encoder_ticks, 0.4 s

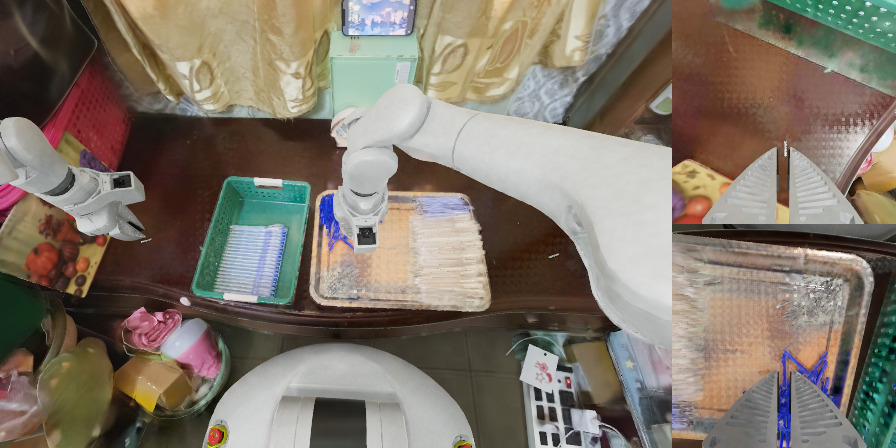R joints 41 -7 -122 -53 -16 44 47, 568 -19 46, 10 2 -99, -11 99 1, 14. L joints -56 52 148 -70 -44 19 -45, 546 491 47, 10 5 -99, -92 -37 -11, 13. Camera 241 -4 722, 46 5 -89, 6 -100 -2
2512,1966,662,1444,1865,2553,2579,14,1408,2645,3729,1252,1544,2270,1537,13

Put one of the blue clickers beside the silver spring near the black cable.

2488,1983,656,1476,1836,2556,2552,14,1408,2645,3729,1252,1544,2270,1537,13
